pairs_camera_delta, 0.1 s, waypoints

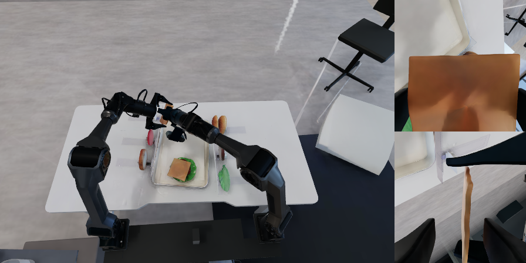R -115 -74 923, -44 -22 87, -83 -27 -49, 44. L -135 -73 948, 70 15 70, 29 -95 -9, 93. Camera 959, 1 -53 -85

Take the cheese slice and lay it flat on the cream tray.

R: position x=-1 y=-5 z=-2 rotation rx=+0.6 ry=-1.2 rz=+0.8 grip=-44 | L: position x=+0 y=+0 z=+0 rotation rx=-0.1 ry=+0.1 rz=+0.0 grip=-23
